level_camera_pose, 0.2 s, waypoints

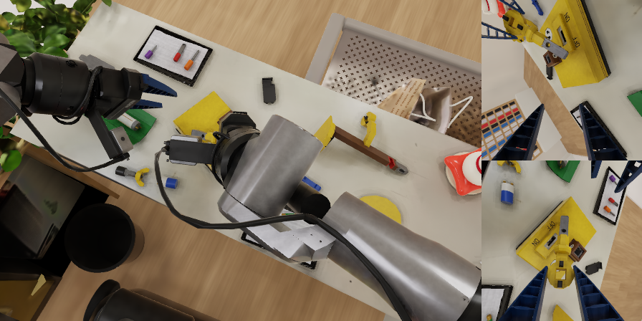R -19 625 221, -19 88 44, 7 -44 90, 35. L -147 622 309, 72 67 19, -67 74 -8, 48. Camera 758, 0 96 29, 100 0 0
R495656305481588544507456590035 L463655327572567519433574492048

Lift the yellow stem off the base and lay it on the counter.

R495656305481588544507456590000 L463655327571567519433574492048
